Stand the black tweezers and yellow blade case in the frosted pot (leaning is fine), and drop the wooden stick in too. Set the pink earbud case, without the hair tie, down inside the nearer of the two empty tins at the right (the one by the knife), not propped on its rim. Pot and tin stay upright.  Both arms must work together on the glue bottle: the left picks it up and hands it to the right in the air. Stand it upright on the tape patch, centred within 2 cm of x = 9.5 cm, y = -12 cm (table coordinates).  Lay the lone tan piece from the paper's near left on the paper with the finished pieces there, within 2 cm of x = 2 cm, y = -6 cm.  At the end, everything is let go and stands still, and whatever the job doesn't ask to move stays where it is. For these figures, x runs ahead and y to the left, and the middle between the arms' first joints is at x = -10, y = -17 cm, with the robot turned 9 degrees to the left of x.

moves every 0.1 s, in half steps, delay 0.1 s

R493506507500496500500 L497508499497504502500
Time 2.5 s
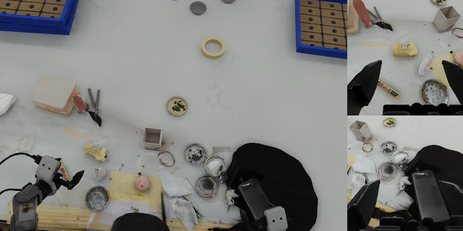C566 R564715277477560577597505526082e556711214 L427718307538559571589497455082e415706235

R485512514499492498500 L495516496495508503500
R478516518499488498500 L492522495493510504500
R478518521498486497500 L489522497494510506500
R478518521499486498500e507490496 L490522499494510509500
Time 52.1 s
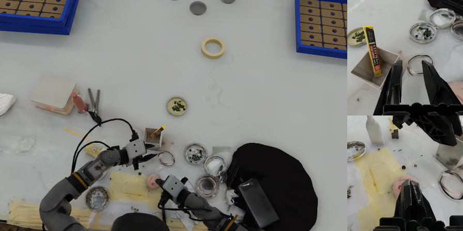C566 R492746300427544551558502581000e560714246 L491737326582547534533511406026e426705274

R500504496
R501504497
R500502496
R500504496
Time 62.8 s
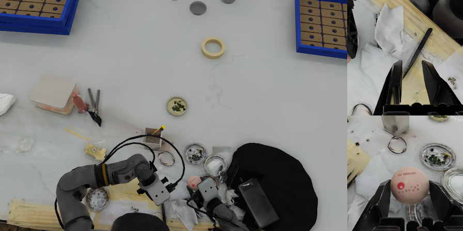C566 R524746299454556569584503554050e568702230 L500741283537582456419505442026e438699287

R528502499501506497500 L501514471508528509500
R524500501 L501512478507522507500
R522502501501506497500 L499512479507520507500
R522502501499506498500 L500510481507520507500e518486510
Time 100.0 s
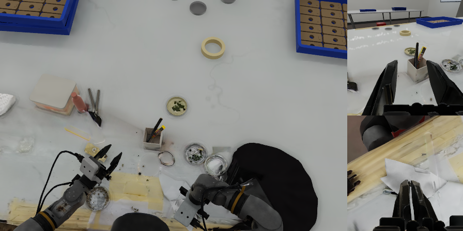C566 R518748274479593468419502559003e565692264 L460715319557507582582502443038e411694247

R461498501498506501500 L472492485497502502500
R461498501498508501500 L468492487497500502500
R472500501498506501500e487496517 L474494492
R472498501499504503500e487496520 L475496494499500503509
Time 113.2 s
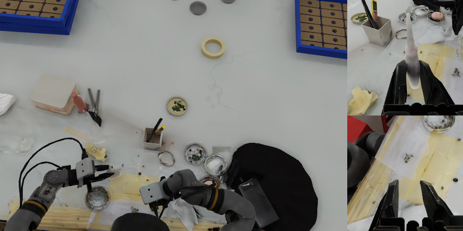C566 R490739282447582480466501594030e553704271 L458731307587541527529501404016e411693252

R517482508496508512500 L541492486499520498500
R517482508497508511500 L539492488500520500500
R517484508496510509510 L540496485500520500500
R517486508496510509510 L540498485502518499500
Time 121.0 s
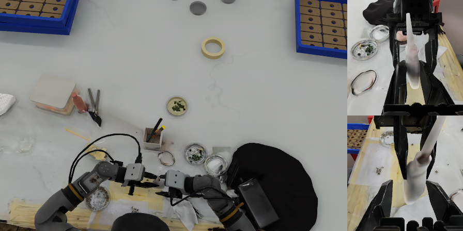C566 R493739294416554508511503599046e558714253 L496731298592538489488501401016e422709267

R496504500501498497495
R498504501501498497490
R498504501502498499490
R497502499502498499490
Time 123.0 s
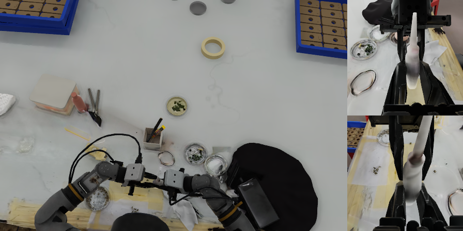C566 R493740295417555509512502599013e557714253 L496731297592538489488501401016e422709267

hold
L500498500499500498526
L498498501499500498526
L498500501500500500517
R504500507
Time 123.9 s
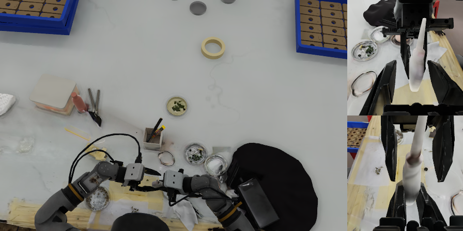C566 R493740294417555508511503599012e557714253 L496731298592537490488501401041e422709267

R502506499502502503500 L478490502
R501508497 L471484502
R500510496501502506500 L471482499
R499508498 L474482500
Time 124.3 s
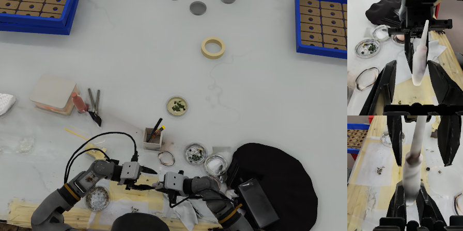C566 R492741293416553507511503599012e557715251 L493729299592538490489501401041e421707266

R501508497500502504500 L477482498500504500500
R499508498 L478484499
R501508497502502503500 L478486499
R499508498 L480488503
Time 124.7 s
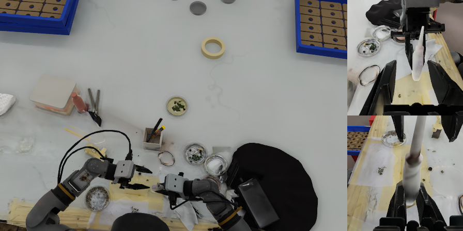C566 R492742292414551508511504599012e557716250 L489726298592538489488501401041e419704265

R502506499502502503500 L482490502
R500506500 L484492501
R500504500 L487494501
R500506500502504499500 L489496502
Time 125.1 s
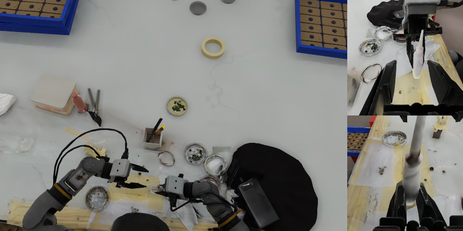C566 R492743291414550508511503599012e557716248 L487724299592538489487501401041e418703264

R499510498501506497500 L491500501
R498512497500506496500 L491500501
R499512498500506496500 L491500501
R501512497500504496500 L491500501
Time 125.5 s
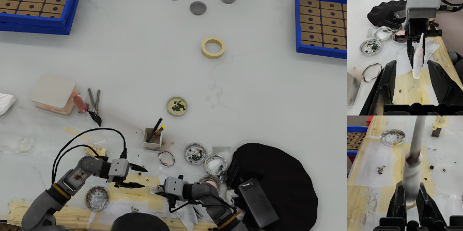C566 R492744291414551511514503599012e557717247 L486724299592537489487502401041e417702264

R501510497500504496500 L491500501
R498510497500504496500 L491500501
R498510497498506497500 L491500501
R498510497498506497500 L491502501
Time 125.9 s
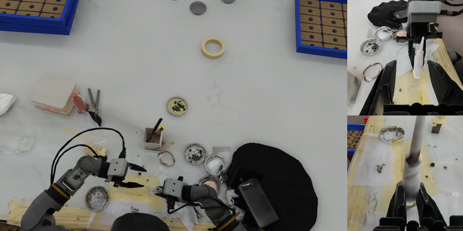C566 R492746291416552513516502599012e557717247 L485723299592537489487502401041e417702264

R501510497 L491502501
R501510497500504496500 L493502500
R500512496 L491500501500498500500
R498510497500504496500 L491500501
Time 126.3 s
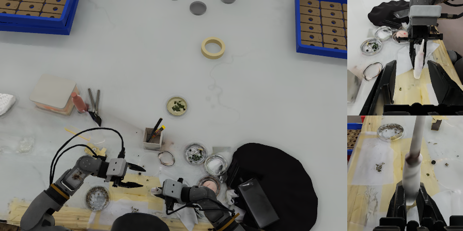C566 R491747290417554514519503598012e556717246 L484723299592537489487502401041e417702263

R498510497501504497500 L491500501
R499508498 L494500501
R501506497 L496502500
L496502500
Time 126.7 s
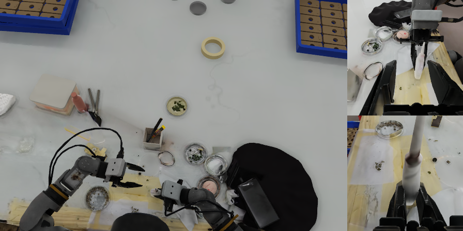C566 R491748290418555516521503598012e556718245 L484723299592537489488502401041e417701263

L496502500
L496502500
L496502500
L496502500
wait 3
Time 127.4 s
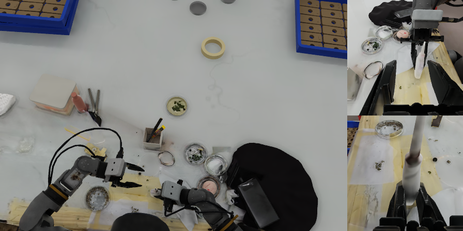C566 R491749290418555516521502598012e556718245 L483723299592537489488502401041e417701263

hold
R500502500
R500506500
R502508499
R502510499
R502510499
R500510500
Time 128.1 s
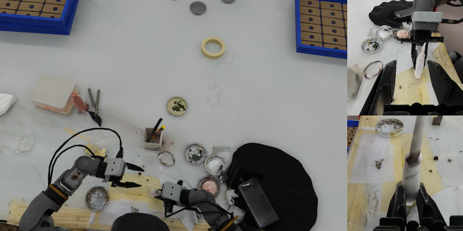C566 R491750289418555516521502598012e556718244 L483723299592537489488502401041e417701263

R500510500
R498508501
R500508500
R498508501
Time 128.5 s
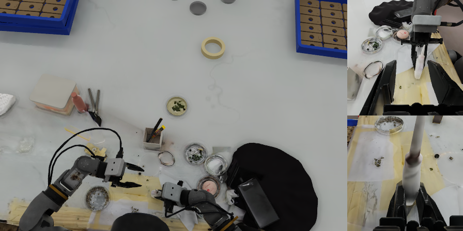C566 R492751289418555516521502598012e556718244 L483723299592537489488502401041e417701263

R500508500
R500510500
R500510500
R500512500
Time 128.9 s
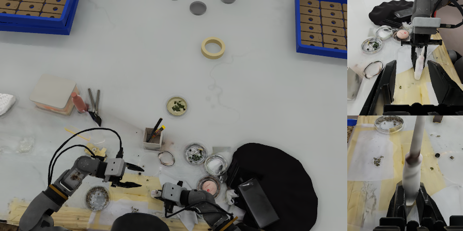C566 R491752289418554516520501598012e555718244 L483723299592537489488502401041e417701263

R502514499
R500500500500500500500
hold
hold
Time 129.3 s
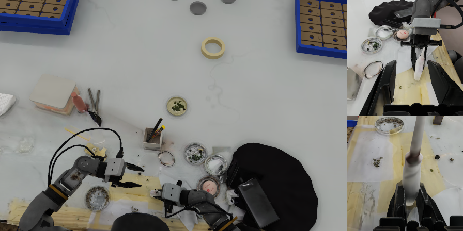C566 R491752289417553517520500598012e555719244 L483723299592537489488502401041e417701263

hold
hold
R500502500500500500519
R500502500500500500519
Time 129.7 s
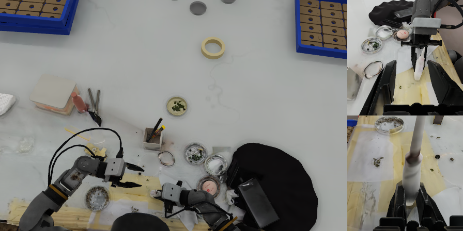C566 R491752289417554516520501598015e555719244 L483723299592537489488502401041e417701263

R500502500500500500512
hold
hold
hold
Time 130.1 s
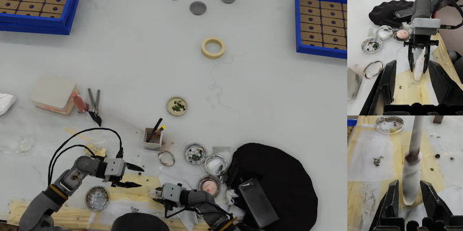C566 R491752289417554516520501598029e556718244 L483723299592537489488502401041e417701263

hold
R536466494500496496505
R572432486498494489505
R569416486499498498500
R538418489500504512500
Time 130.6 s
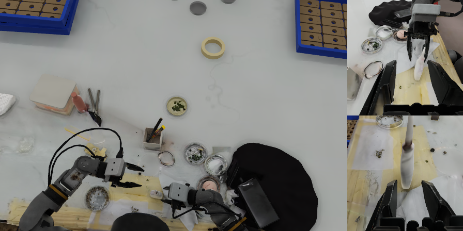C566 R499747288420558516519499598033e560714242 L483723299592537489488502401041e417701263

R514448496501506513500
R506472501501504509500
R501488502
R501494502
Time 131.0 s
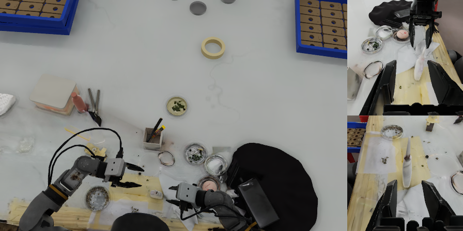C566 R502739287418554518521500598034e564711239 L483723299592537489488502401041e417701263

R501496502
hold
hold
R501496502
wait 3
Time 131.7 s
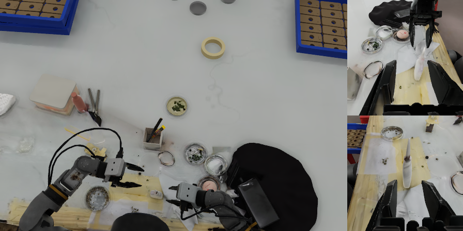C566 R502739287417553518521500598034e564711239 L483723299592537489488502401041e417701263

hold
hold
hold
hold
hold
